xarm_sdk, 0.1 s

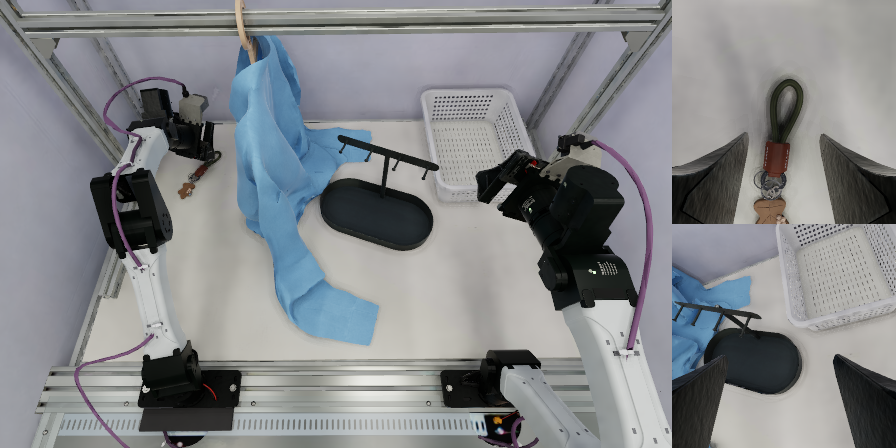R 303 -290 307, 96 3 -28, -7 -93 -35, 84. L 601 377 59, 65 -21 -73, -32 -95 -1, 57. Camera -109 -2 855, 51 1 -86, 0 -100 -1
right.set_servo_cartesian([302.5, -289.9, 307.0, -128.6, -63.4, -52.8])
right.set_gripper_position(850)
left.set_servo_cartesian([601.0, 377.3, 59.1, -179.4, -43.0, -19.2])
left.set_gripper_position(578)

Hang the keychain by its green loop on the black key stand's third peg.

right.set_servo_cartesian([302.5, -289.9, 307.1, -128.6, -63.5, -52.8])
left.set_servo_cartesian([609.7, 371.7, 65.8, -180.4, -42.5, -21.0])
left.set_gripper_position(566)
